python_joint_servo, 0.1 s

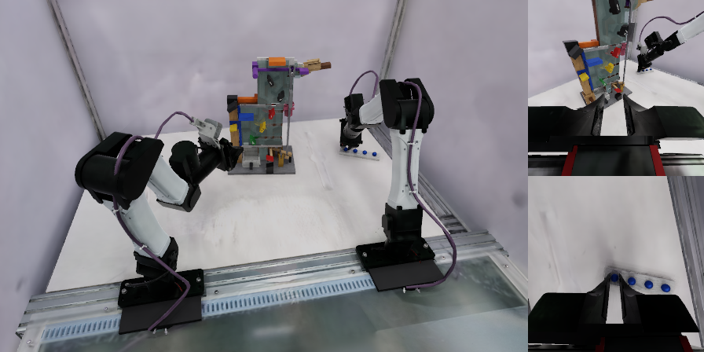R joints -3 116 70 1 9 9, 492 -356 32, 68 -20 -70, -27 -96 0, 16. L joints -27 81 17 74 17 -3, 314 87 199, 71 -69 17, -70 -72 1, 36. Camera -472 137 727, 76 -14 -63, -17 -98 0
right.servo_j([-0.057, 2.022, 1.221, 0.011, 0.152, 0.151])
right.gripper.move(0.016)
left.servo_j([-0.474, 1.409, 0.295, 1.293, 0.296, -0.060])
left.gripper.move(0.036)

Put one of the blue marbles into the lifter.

right.servo_j([-0.060, 1.988, 1.242, -0.032, 0.149, 0.149])
right.gripper.move(0.000)
